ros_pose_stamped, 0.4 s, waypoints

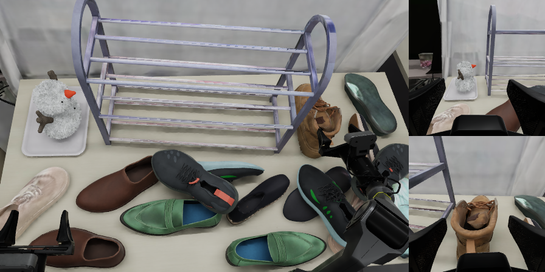R 440 -498 156, 94 12 -31, 12 -99 0, 99. L 183 296 257, 100 -3 2, -3 -100 -2, 100. Camera -3 6 1046, 43 -10 -90, -5 -99 9
right_pose: {position: {x: 0.4397, y: -0.4983, z: 0.1558}, orientation: {x: -0.808, y: -0.049, z: -0.586, w: 0.038}}
right_gripper: {position: 0.0995}
left_pose: {position: {x: 0.1829, y: 0.2955, z: 0.2569}, orientation: {x: 0.700, y: -0.018, z: 0.714, w: 0.005}}
left_gripper: {position: 0.0998}

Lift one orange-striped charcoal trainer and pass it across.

right_pose: {position: {x: 0.4303, y: -0.6093, z: 0.2177}, orientation: {x: -0.786, y: 0.109, z: -0.593, w: -0.135}}
right_gripper: {position: 0.0998}
left_pose: {position: {x: 0.1829, y: 0.2955, z: 0.2570}, orientation: {x: 0.699, y: -0.018, z: 0.714, w: 0.005}}
